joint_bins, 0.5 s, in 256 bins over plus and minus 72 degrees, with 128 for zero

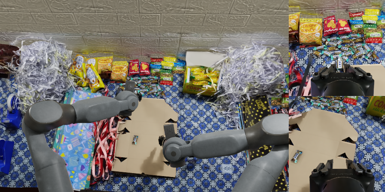R joints 22 52 -87 128 135 3 72, 384 -99 122, 45 1 -89, 12 -99 5, 35. L joints 152 66 -84 -86 -140 8 -41, 629 54 102, 54 -9 -84, -16 -99 1, 22. Camera 59 -3 1262, 43 1 -90, -2 -100 -2

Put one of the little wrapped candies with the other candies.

120 166 135 109 141 164 145 89 140 140 130 160 134 135 144 50
